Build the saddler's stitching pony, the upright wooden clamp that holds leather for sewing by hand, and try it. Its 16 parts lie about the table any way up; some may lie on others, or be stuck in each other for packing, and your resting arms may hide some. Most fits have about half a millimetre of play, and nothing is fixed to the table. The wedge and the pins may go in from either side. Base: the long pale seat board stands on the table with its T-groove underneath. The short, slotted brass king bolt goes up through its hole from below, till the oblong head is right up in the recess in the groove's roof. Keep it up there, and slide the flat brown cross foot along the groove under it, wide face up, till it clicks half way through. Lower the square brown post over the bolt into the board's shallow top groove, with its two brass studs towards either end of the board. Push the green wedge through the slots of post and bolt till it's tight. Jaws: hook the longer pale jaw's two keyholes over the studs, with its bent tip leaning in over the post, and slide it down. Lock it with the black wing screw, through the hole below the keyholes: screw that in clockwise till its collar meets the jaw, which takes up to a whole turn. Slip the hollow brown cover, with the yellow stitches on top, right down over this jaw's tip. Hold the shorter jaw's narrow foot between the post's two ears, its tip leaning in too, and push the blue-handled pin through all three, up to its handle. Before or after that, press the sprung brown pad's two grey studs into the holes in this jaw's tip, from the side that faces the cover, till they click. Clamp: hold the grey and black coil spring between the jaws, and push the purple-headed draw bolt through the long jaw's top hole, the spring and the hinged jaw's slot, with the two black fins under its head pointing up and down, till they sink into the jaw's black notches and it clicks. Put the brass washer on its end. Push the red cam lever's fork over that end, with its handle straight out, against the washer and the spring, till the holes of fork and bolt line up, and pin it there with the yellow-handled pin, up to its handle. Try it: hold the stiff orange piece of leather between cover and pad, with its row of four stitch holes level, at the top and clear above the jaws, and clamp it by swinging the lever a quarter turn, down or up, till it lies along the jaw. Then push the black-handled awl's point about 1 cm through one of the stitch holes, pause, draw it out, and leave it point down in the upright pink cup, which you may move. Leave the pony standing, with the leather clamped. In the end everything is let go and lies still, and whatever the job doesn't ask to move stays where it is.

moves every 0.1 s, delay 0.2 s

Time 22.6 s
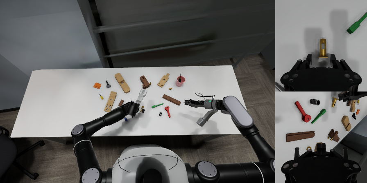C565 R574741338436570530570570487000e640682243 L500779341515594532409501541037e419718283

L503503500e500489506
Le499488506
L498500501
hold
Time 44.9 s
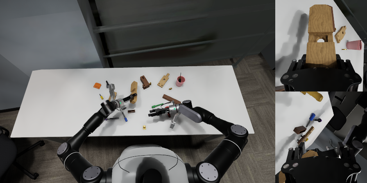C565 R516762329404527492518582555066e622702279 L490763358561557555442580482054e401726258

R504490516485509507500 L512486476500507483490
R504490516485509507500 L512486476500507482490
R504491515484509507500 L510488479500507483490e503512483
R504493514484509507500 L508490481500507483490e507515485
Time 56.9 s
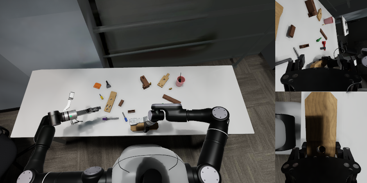C565 R507781307474596497508500400054e599690300 L433741328586536537458590511065e381695227

R500507501e495495503
R500508501e494493504
R501507502
R501506502
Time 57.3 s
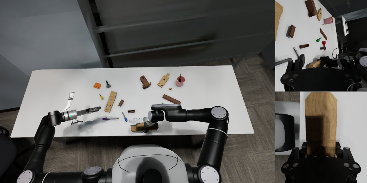C565 R507784307473596497508499400054e598690300 L433741328586536537458590511065e381695227

R500506501
R500507501
R500507501e495496503
R500507501e494495503
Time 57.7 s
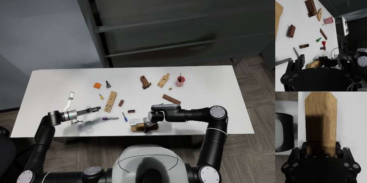C565 R507786307474596497508500400054e597689301 L433741328586536537458590511065e381695227

R501504502
R500501502
hold
hold
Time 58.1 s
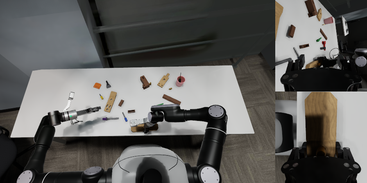C565 R507788307474596497508499400054e595689301 L433741328586536537458590511065e381695227

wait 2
R500501501
R500502501
R500503500
R500503500
R500502499
R500500500
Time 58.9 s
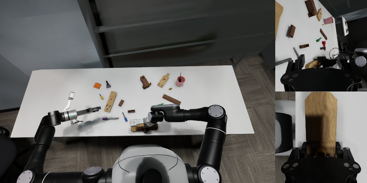C565 R507788308474596498508500400054e595689301 L433741328586536537458590511065e381695227

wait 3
R500500500500500500514
R500500500500500500513
R500500500500500500511
hold
hold
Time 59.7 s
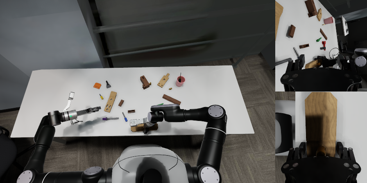C565 R507788308474596498508500400065e595689301 L433741328586536537458590511065e381695227

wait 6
R503482500
R506464500
R522460510503500501500
R539466517506499501500
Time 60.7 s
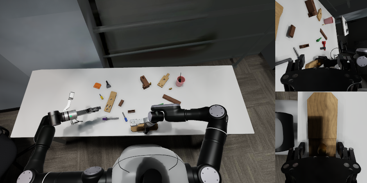C565 R509780308473596498509500400065e600684299 L433741328586536537458590511065e381695227

R542476518505500500500
R535481513504500499500
R532483512503500499500
R521489508
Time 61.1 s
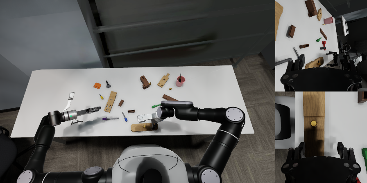C565 R524770314473596504509506401065e611675292 L433741328586536537458590511065e381695227

R521489509502500500500
R526486510
R531483513503500500500
R521489509
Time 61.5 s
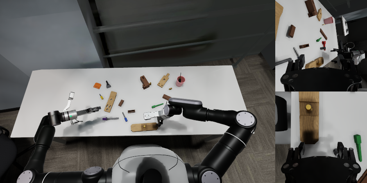C565 R533764319473596506510509401065e618670286 L433741328586536537458590511065e381695227

R521489507
R526486509501500500500
R531482514503501500500
R520488509
